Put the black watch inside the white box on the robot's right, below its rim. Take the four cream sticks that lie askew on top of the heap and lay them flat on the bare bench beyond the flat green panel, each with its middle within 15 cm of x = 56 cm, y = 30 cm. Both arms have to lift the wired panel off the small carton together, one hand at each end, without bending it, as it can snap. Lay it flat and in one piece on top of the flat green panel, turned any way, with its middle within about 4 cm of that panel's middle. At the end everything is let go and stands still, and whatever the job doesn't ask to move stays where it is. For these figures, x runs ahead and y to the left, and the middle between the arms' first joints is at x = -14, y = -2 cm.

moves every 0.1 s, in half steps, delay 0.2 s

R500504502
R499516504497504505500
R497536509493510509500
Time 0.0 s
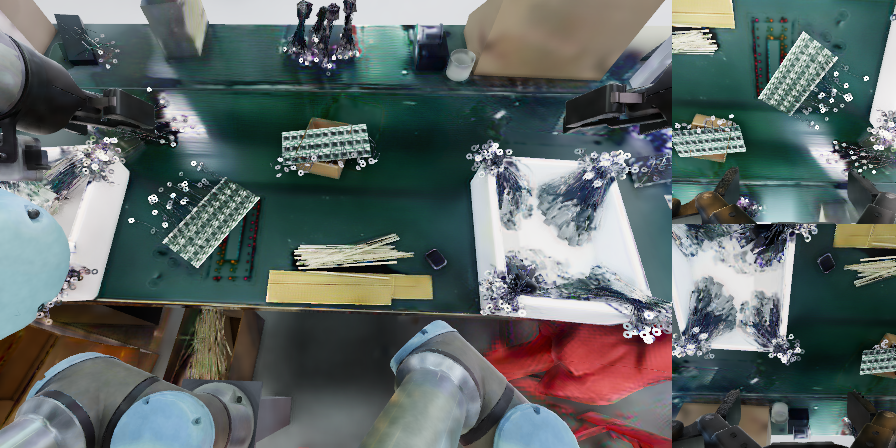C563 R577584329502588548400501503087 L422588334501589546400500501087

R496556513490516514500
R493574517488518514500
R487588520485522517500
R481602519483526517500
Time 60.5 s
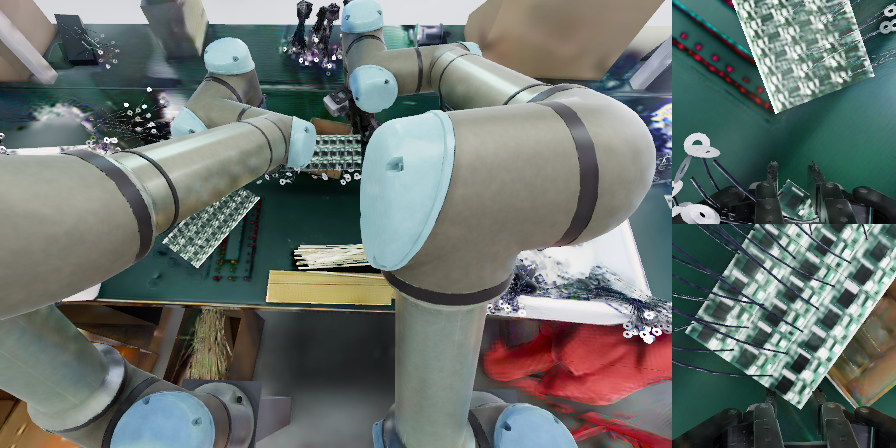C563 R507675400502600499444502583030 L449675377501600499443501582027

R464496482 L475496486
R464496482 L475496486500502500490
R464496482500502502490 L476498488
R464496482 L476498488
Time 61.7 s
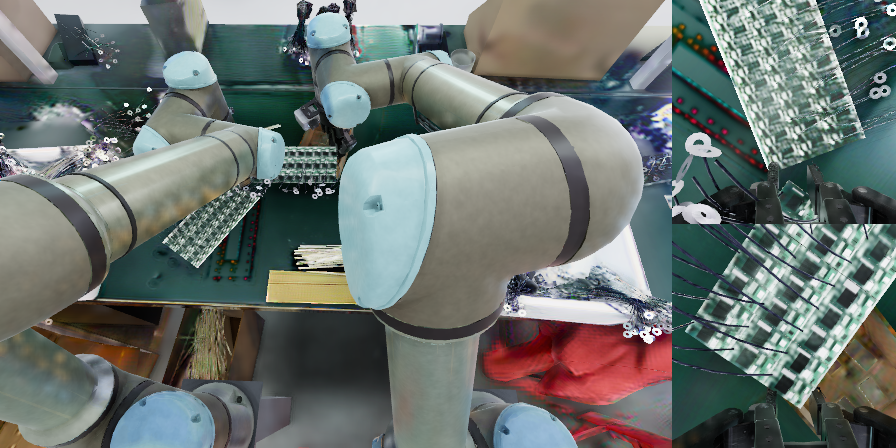C563 R493675391502600499445502584029 L434675369501600499444501583026

R466496481502500502490 L478498488
R464496482 L476498488
R464496480 L475498486
R464496482 L477498486502502500490
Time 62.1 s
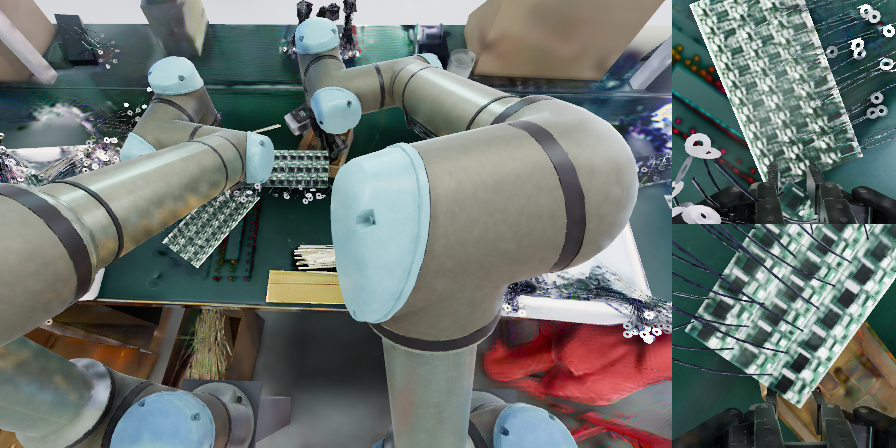C563 R488675388502600499445502584029 L429675366501600499444501583026

R466498481500502502490 L478498488
R464498482 L478500488
R464498482 L476500488
R464498482 L476502488
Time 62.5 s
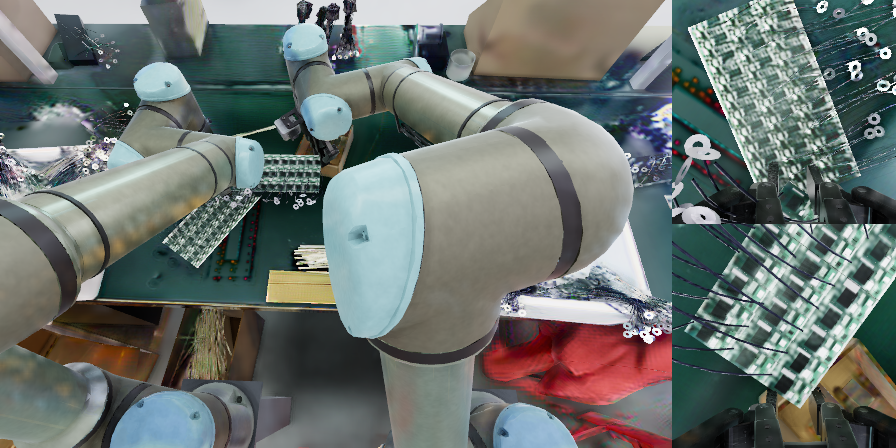C563 R483675385502600499446502584029 L424675363501600499445501584026

R464500482 L476502488
R464502480 L478502488
R464502480 L478502488
R464502480 L478504488
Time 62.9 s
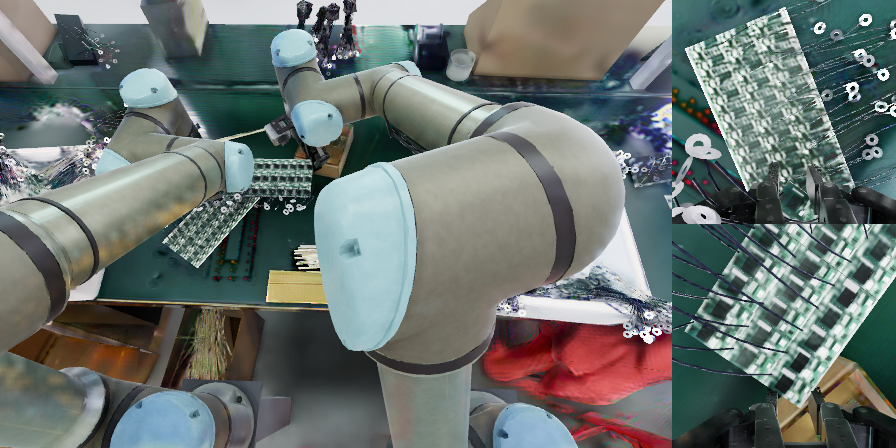C563 R478675382502600500446501584029 L419675360501600499445501584026

R464504482 L476504488502502500490
R464504482 L476504488
R464506480 L476504488
R466506479 L478506488
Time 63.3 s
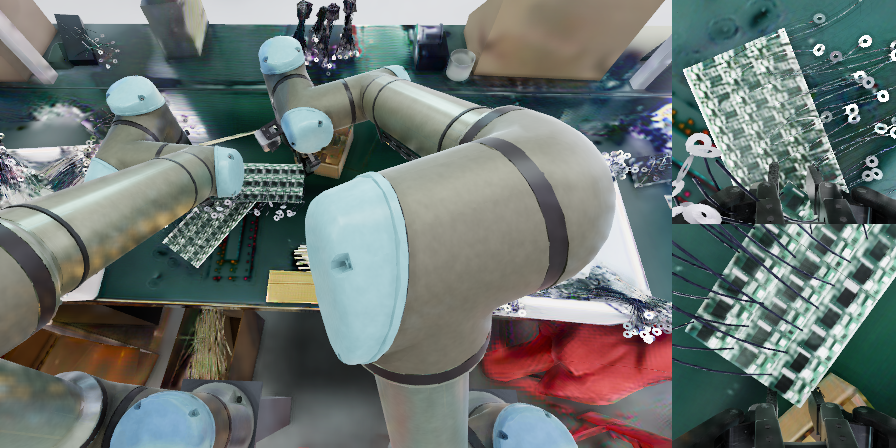C563 R473676379502600500447501584028 L414676357500600500445500584025

R466508479501500504490 L478506488
R466508481 L478506490
R464508480 L476506488
R464506482 L476506488500502500490
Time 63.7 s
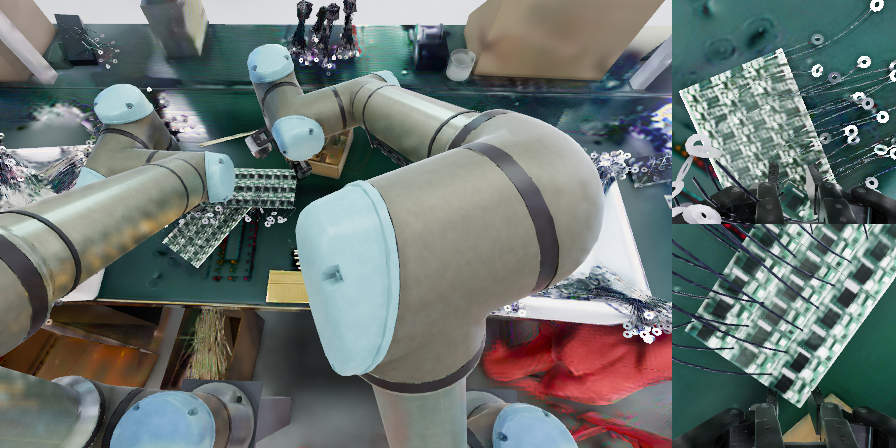C563 R469677376501600500447501585028 L409677354500600500446500584025

R464506480 L476506488
R464506482498502502490 L478506488
R464506480 L478506488
R464506482 L478506488
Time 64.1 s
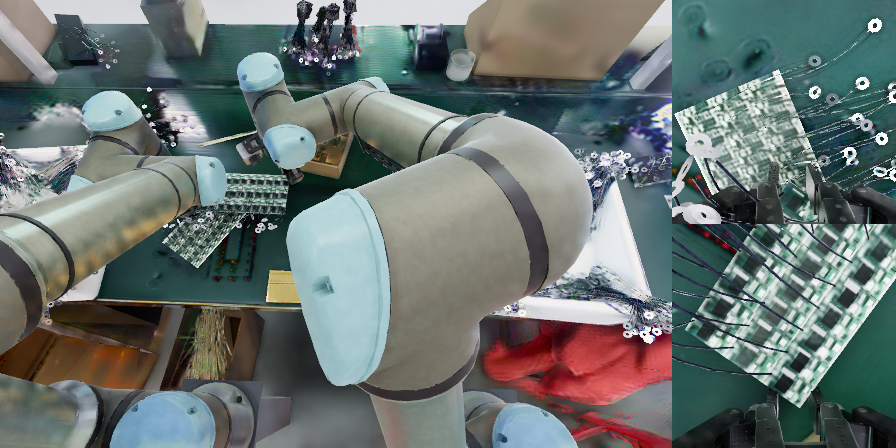C563 R464679373501600500447501585028 L404679351500600499446500584025

R464506480 L476506488
R464506480 L476506488
R464506480 L476506488
R464506480 L478506488
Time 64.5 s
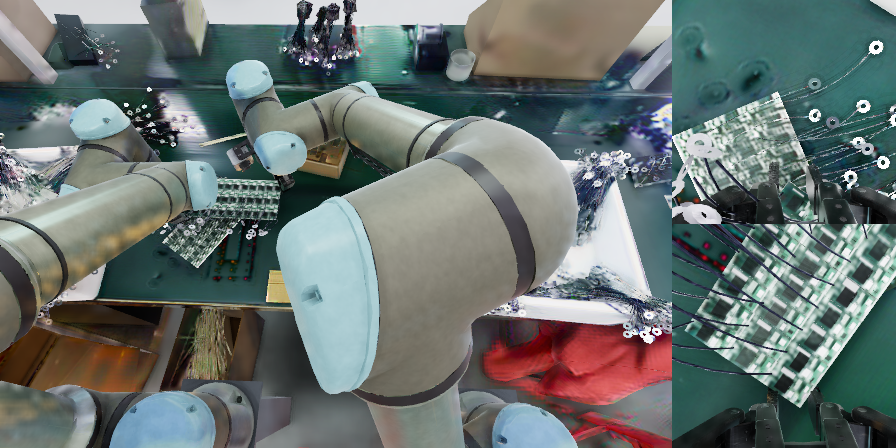C563 R459680370501600500448501585028 L399680349500600499446500584025

R464506482 L478506488502502498490
R464504482 L478506488
R462506482 L476508488
R464506482 L478508488
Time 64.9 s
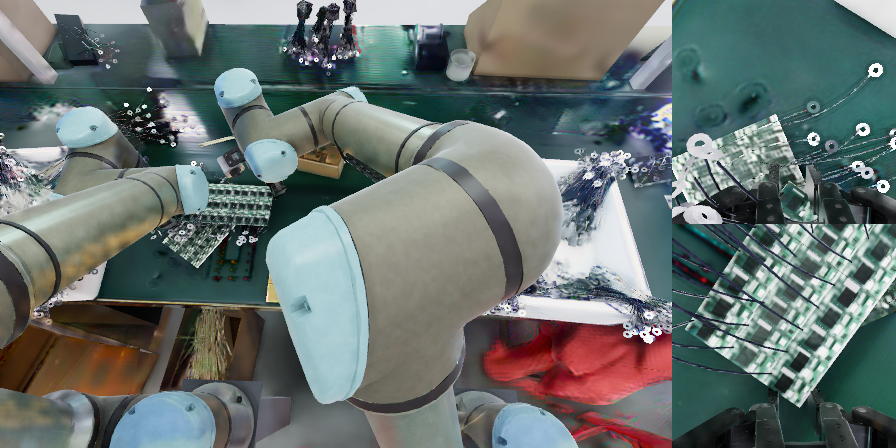C563 R454682367501600499448501585027 L394681346500600500447500585025

R464506482 L478508488
R466504481 L480508487500502500490
R464506482500502502490 L478510488
R469512483 L480516491
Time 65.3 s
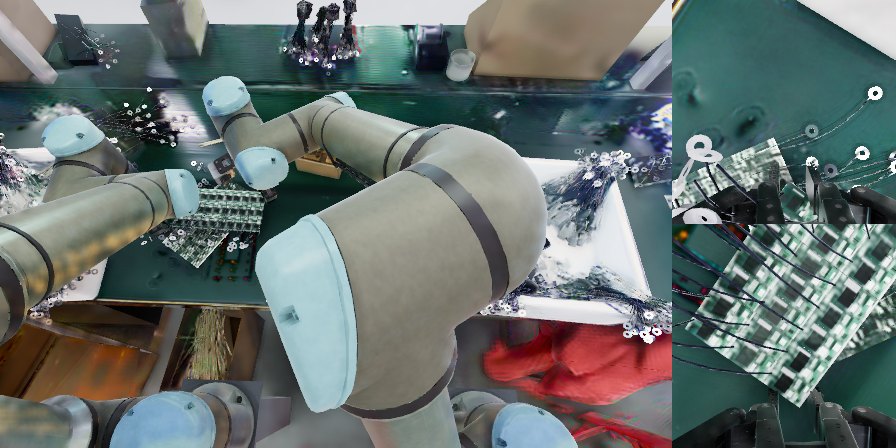C563 R448683364501600499448501585027 L388683343500600500447500585024

R471518485 L485522492
R480518491 L495522495
R485516494 L500518498
R489508496 L504510501
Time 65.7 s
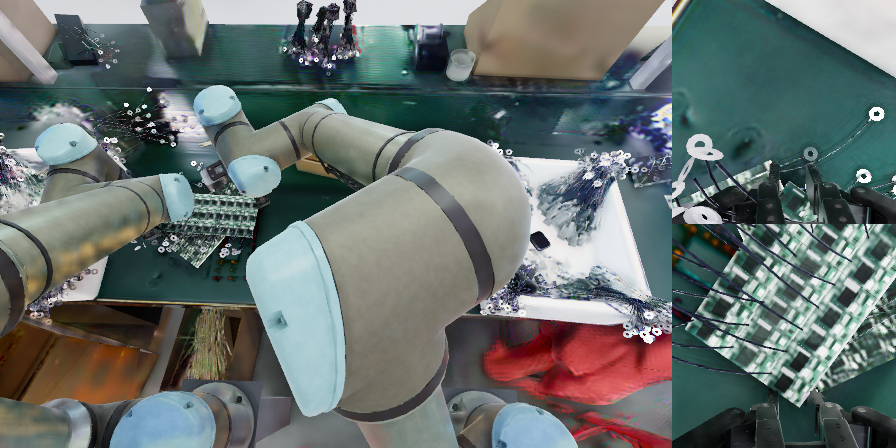C563 R445686362501600500449501586027 L385685341499600500447500585024

R491502495 L504506501
R495498497500498502533 L500502500500500498536
R500496500500498502533 L496500501502500498536
R504494501500498502533 L492498499502500498536
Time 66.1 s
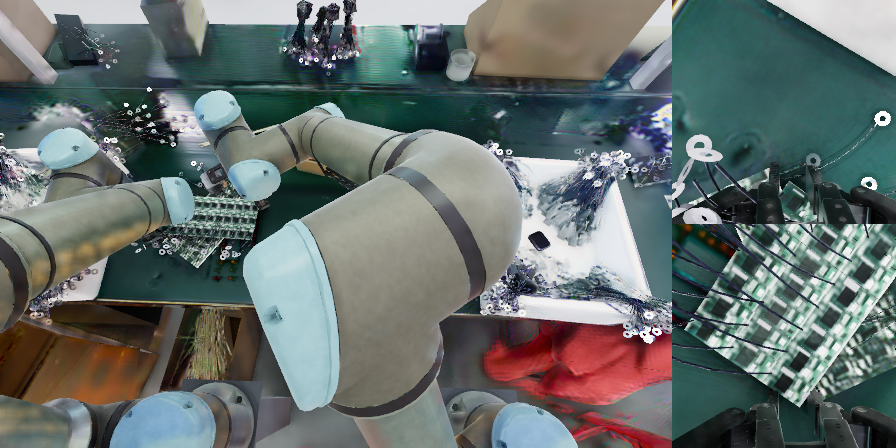C563 R445688361501600500449501586027 L385687341499600500447500585024

R509492505502500500523 L489498498500500500523
R507486505502500500511 L491492497500500500510
R503482504 L496486501
R502472502 L496476501
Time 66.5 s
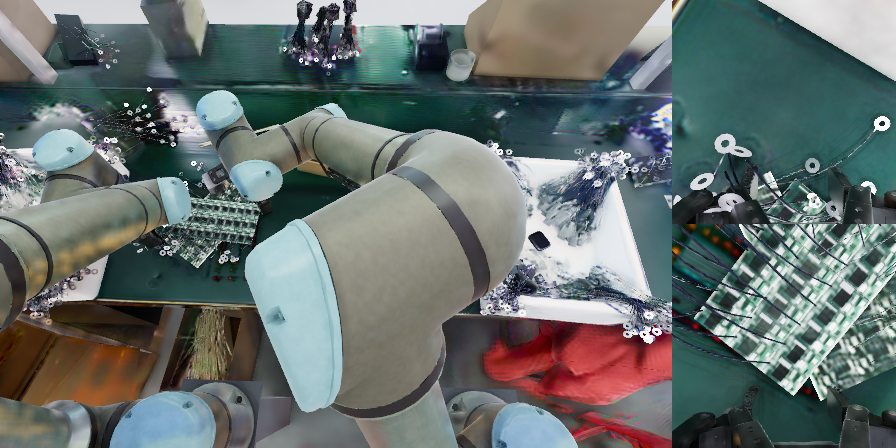C563 R445688361500600500448500585059 L384687340500600500447500585060

R503468504 L498470500
R503462504 L496466501
R503462504 L496466501
R503462504 L496466501
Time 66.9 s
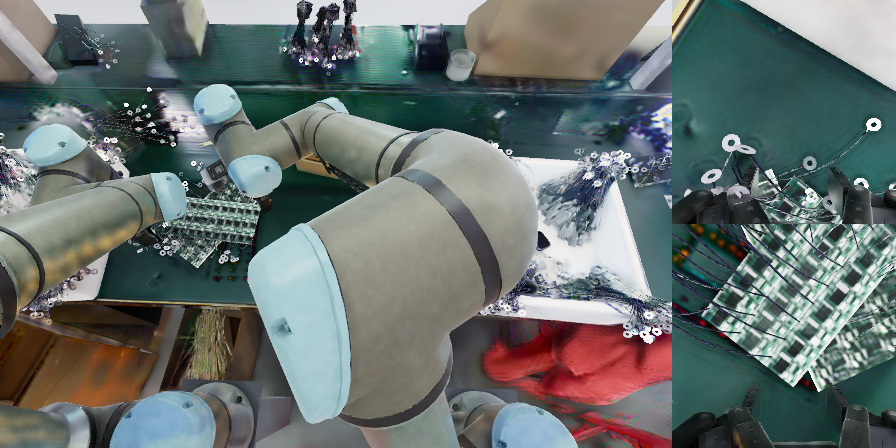C563 R446683362501600500448500585059 L383682340500600500447500585060

R503464504 L496468501
R505464503 L496468503
R505462503 L494468501
R505462503 L494466501
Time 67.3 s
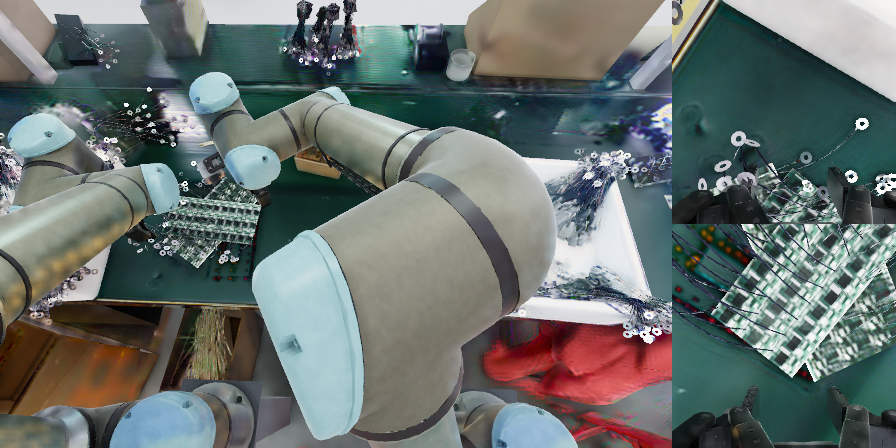C563 R446678362501600500448500585059 L382677340500600500447500585060

R503462504 L494466499
R505462503 L496466501
R505462505 L496466501
R505462503 L494466501
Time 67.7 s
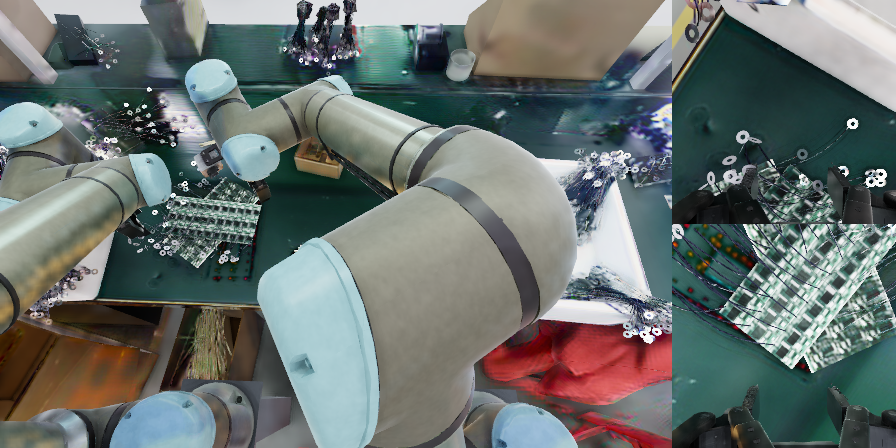C563 R447671362501600500448500585059 L382670339500600500447500585060

R503464504 L494468501
R502470502 L496474501
R503476504 L498480500
R502484502 L498488500
